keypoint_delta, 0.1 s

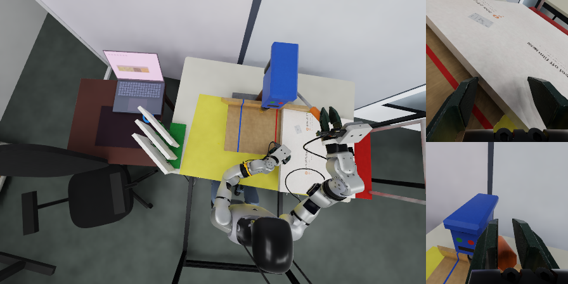R 350 430 155, -8 5 100, 99 -8 9, 17. L 371 760 53, 75 49 45, 61 -25 -75, 61. Camera 884, 0 99 13, 100 0 0

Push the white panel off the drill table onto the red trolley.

R500500500504499500495500500 L525502495499499495510497492
